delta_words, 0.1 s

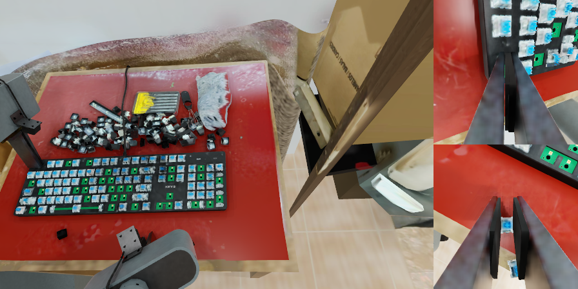R -162 479 69, -23 87 44, 88 -1 47, 10. L -448 474 242, 0 90 -43, 0 -43 -90, 0. Camera 505, -7 87 49, 100 8 0

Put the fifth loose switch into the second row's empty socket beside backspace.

R tipaway 0 close 4 L right 0 tipaway 0
